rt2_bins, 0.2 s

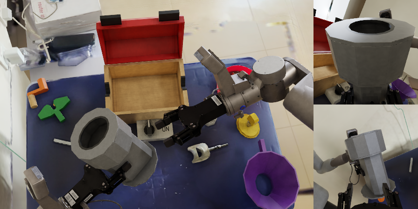R 373 -37 239, -31 94 -15, 78 16 -60, 61. L 338 75 194, 60 -80 4, -73 -52 45, 54. Camera 153 12 988, 36 -5 -93, -14 -99 0

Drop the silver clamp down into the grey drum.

0 122 114 113 116 113 133 50 134 134 116 151 118 137 116
